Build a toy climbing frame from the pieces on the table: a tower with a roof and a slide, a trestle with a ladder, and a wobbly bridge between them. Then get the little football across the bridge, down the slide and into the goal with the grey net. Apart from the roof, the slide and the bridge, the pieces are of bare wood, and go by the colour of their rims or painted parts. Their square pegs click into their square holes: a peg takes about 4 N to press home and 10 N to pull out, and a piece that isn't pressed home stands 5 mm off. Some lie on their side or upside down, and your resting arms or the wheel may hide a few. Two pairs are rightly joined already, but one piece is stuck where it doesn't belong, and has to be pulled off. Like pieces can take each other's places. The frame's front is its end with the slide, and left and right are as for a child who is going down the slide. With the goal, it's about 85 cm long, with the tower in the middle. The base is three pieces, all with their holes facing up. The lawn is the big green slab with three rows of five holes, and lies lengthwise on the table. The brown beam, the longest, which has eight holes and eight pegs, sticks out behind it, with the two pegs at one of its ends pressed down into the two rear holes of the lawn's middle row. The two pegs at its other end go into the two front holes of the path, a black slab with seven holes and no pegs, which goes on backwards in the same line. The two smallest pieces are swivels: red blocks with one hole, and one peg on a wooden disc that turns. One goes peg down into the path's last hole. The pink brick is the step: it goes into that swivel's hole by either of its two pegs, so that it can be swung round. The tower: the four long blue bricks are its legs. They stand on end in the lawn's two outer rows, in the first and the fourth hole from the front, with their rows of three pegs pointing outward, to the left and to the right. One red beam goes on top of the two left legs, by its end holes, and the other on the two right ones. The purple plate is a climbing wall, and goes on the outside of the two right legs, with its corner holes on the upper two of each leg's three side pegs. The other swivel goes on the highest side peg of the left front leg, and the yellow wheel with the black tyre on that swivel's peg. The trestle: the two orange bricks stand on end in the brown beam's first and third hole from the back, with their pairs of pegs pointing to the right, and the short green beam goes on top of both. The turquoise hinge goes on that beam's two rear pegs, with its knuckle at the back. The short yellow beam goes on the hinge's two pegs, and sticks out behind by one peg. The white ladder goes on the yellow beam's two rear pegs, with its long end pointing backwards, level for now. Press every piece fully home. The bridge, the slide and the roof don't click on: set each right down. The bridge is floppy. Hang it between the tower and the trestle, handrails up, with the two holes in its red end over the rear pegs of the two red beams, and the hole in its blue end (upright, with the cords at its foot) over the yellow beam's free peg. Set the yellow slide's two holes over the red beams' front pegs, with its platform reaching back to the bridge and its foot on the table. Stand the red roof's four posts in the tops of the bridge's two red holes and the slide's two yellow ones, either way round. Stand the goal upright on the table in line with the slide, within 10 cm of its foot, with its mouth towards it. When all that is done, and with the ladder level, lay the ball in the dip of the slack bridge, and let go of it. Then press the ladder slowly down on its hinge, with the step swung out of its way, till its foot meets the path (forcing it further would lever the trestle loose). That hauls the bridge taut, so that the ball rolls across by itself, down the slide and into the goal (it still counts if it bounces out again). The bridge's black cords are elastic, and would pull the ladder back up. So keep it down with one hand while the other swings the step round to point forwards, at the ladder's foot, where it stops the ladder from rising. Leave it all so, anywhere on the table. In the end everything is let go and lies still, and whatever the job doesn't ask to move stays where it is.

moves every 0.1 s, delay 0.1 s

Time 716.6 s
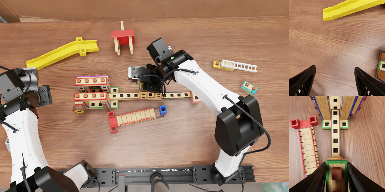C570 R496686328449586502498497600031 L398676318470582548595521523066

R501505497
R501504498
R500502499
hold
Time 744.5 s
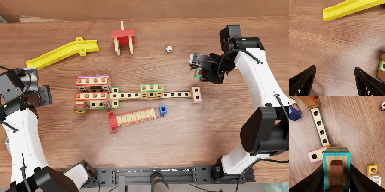C570 R549681336472596510520496598031 L398676318470582548595521523066

R427470487506491500490
R429469487507491501490
R431470488508491501490
R445481489506492500490
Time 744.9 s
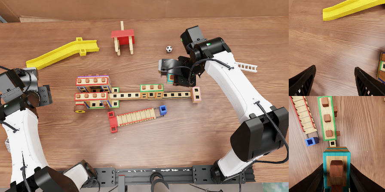C570 R525676331470595508506493600031 L398676318470582548595521523066

R457492492504493499490
R477506499500497497490
R489513504499499496490
R497511508500501496490
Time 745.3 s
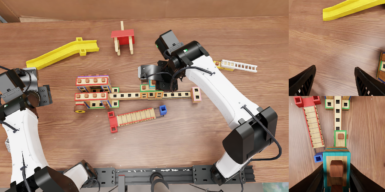C570 R511676326468595505497494600031 L398676318470582548595521523066

R499507508501501497490
R500501508502501498490
R500498507503501498490
R500496507503501499490
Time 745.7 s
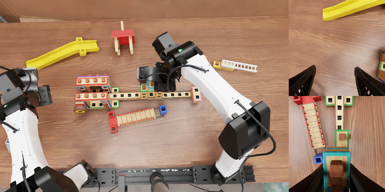C570 R510679326471596502497497600031 L398676318470582548595521523066

R500496507503500499490
R500496507503500499490
R500496507504500499490
R500496506503500499490
R500497504
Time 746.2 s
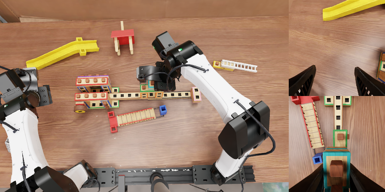C570 R510679327471596504497495600031 L398676318470582548595521523066

R500498503
hold
hold
hold
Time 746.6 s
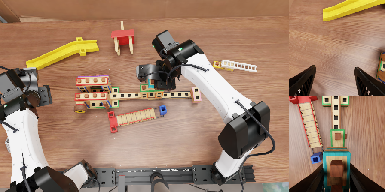C570 R511678328471596505497494600031 L398676318470582548595521523066

R500502500
R500503500
R501506501498500499490
R503510502497500498490
R503513502496500498490
R504512501496500498490
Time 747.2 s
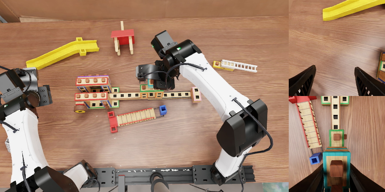C570 R510680328472596504497495600031 L398676318470582548595521523066

R504508501497500498490
R504505501
R504503501
R504501501
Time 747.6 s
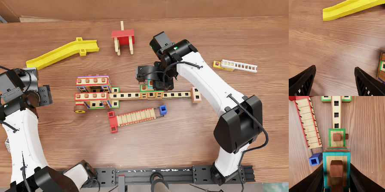C570 R510683329474597501497498600031 L398676318470582548595521523066

R504501501
R504501501
R504501501
R503501500
R502500499
hold
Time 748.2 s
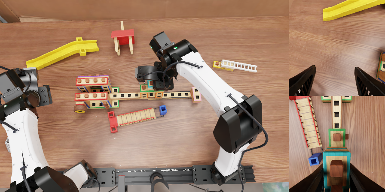C570 R510683329474597501496498600031 L398676318470582548595521523066

hold
hold
R501500500
R502500500
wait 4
R500501499
R500502500
R501504499499500500490
R501506499498500499490
R501507498
R500509498497500499490
R500509498497500499490
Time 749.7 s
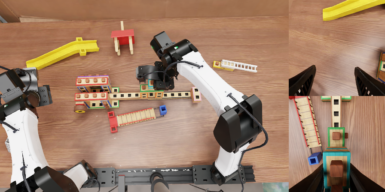C570 R511684329474597501497498600031 L398676318470582548595521523066

R500509499497500499490
R500507499
R500506499
R500506499
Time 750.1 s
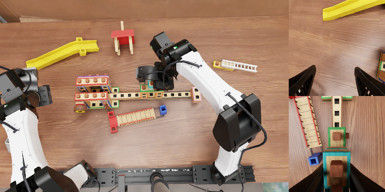C570 R511685329474597500496499600031 L398676318470582548595521523066

R500505500
R500505500
R500504500
hold
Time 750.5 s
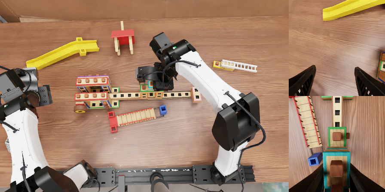C570 R511686329475597499496500600031 L398676318470582548595521523066

hold
R502505500
R503509500500500498490
R507517497498500495490
R512524495496501493490
R516532491494501490490
R519539488492501488490
R524544484491500485490
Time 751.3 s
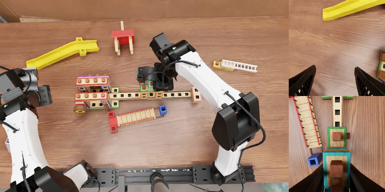C570 R511687329475597499496500600031 L398676318470582548595521523066

R527548482489500483490
R530551480489500481490
R532555478488500480490
R532555478488500480490
R532555479488500480490
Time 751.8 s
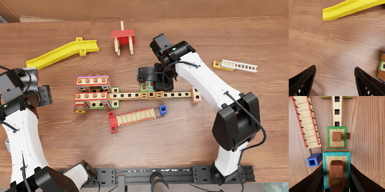C570 R511687329475597499496500600031 L398676318470582548595521523066

R532555479487501480490
R532555479487501480490
R522540486492501486490
R512524493496501492490
R506512497498501496490
R500500500500500500490
R500499499
R499496499500500501490
R499496500
R499497500
R499497500
R499497500
R499497500
R499496500
R499497500
R499497500
R499497500
R499497500
R499497500
R499497500
R499497500
R499497500
R499497500
R499497500
R499497500
R498499500
R498500500
R498500499
R497500499
R497500499
R498500499
R498500499
R498500499
R498500499
hold
R499500499500500500523
R500500499500500500523
R500500500500500500519
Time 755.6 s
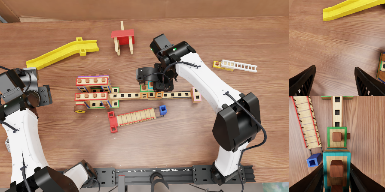C570 R510687328474597499496500600052 L398676318470582548595521523066

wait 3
R502498501
R502495500502500499500
R505485502
R508475503502501500500
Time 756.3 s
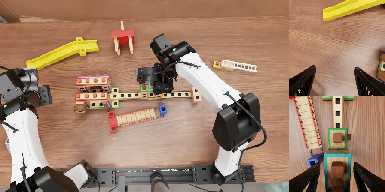C570 R510687328474596498496501600053 L398676318470582548595521523066

R517465512503502500500
R525459521503503500500
R543470534504504500506
R554486544504503500506
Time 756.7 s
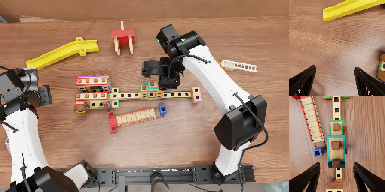C570 R517676331474597499501501600054 L398676318470582548595521523066

R565510546501502499506
R567525546499501498500
R568536541498500498500
R567538539498499499500
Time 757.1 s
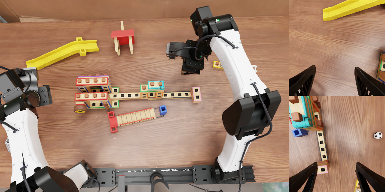C570 R540675346475597505510497599061 L398676318470582548595521523066

R568538536499499500505
R569539536499499501505
R569540532499500501500
R568541530499500501500
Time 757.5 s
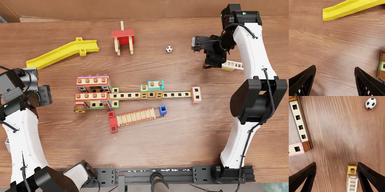C570 R565685358476597506517498599065 L398676318470582548595521523066

R558538523498501501500
R549536519499501501500
R530535513499501501500
R516535508
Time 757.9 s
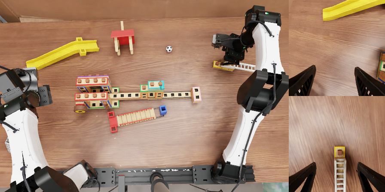C570 R588695366476597508524498597065 L398676318470582548595521523066

R502531505
R495529502497497502500
R494527497495498502500
R495526496495498502500
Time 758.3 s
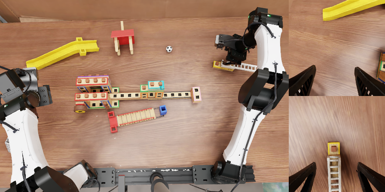C570 R589697369476596511523495597065 L398676318470582548595521523066

R495524496495498502500
R495523495495498502500
R495522496495498502500
R495522496495498501500
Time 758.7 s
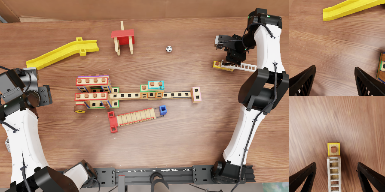C570 R589699369476596510523495597065 L398676318470582548595521523066

R496518496496498501500
R496512498497498501500
R497505499
hold
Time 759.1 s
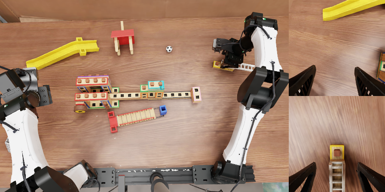C570 R588704367474596506522500598065 L398676318470582548595521523066

R499497502
R500496501
R500496502
R501496503
R501496502
R500498501
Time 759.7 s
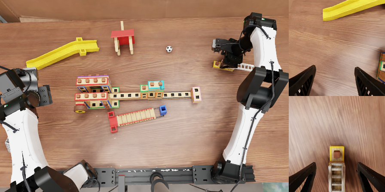C570 R588704368474596507521499598065 L398676318470582548595521523066

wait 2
R499502500
R498505499
R497512499
R496519497
R495521496
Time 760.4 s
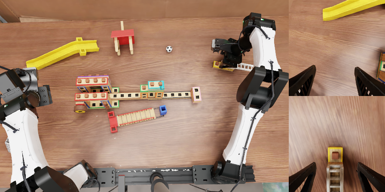C570 R587707369474596507521498598065 L398676318470582548595521523066

R495521496
R496518497
R497516496
R498512496
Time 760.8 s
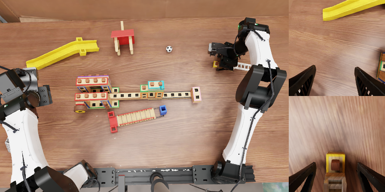C570 R586713369474596507520498598065 L398676318470582548595521523066

R498510495
R499507495
R499505495
R499503496
